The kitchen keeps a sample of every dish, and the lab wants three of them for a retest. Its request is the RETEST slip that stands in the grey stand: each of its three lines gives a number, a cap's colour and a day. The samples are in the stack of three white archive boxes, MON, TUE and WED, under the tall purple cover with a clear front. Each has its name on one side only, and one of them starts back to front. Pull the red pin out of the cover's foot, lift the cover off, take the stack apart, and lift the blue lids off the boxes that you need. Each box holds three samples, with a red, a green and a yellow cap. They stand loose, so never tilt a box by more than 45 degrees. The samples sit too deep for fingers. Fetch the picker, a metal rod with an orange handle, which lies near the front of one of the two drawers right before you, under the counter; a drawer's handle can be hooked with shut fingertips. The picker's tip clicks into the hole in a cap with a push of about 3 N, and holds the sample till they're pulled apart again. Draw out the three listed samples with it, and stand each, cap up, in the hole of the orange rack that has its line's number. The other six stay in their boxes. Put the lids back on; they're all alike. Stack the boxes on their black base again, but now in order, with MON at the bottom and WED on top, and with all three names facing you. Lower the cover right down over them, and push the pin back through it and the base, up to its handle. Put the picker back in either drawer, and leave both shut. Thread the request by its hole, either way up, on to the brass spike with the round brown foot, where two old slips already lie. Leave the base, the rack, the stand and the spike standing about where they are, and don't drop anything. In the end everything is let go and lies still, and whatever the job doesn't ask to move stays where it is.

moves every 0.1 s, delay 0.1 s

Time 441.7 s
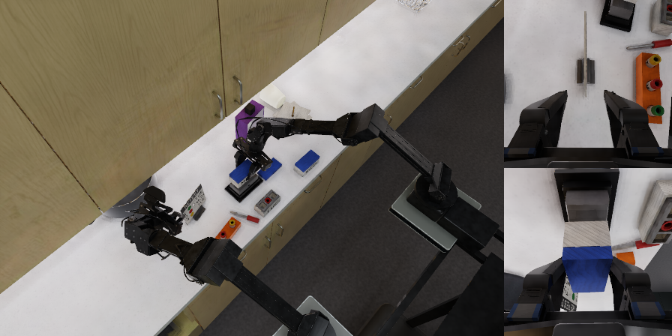C559 R493795420472591470573500432045 L442785380542571556585490448045

R503514502
R503514502
R503514502
R503510501
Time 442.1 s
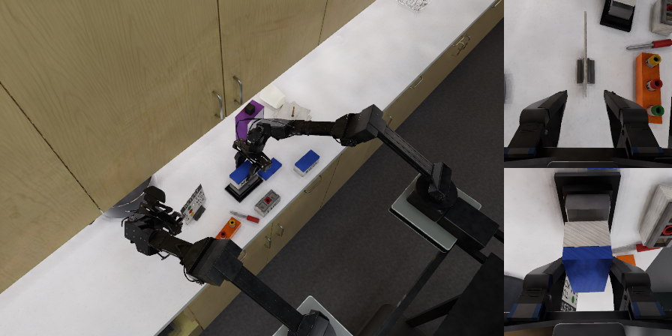C559 R494797421473591470573499432045 L442785380542571556585490448045

R502505500
R501503500
hold
R501502500
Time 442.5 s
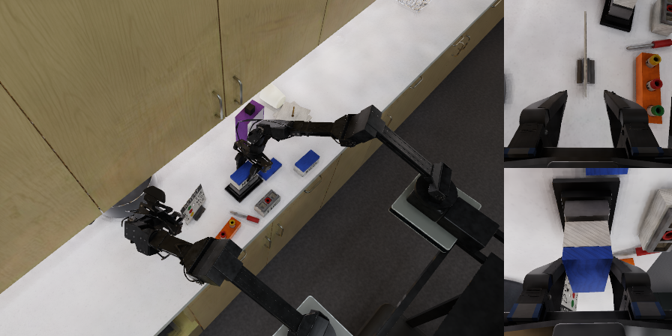C559 R494798421473591469573499432045 L442785380542571556585490448045

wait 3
R501504500
R501507501
R501505501
R501503500
